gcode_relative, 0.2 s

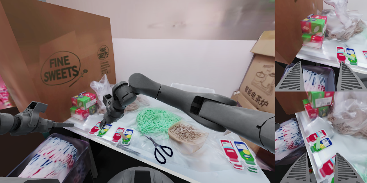R 279 210 109, 39 38 -84, 69 -72 0, 89. L 251 471 129, 73 -11 -67, -15 -99 0, 118. Base. Camera -241 24 587, 90 2 -44, 2 -100 0

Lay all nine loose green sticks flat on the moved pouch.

T1 G91 G1 X-18.0 Y-25.8 Z9.9 A-0.1 B0.1 C0.0 S90.2
T2 G91 G1 X0.0 Y0.0 Z0.0 A0.0 B0.0 C0.0 S119.9
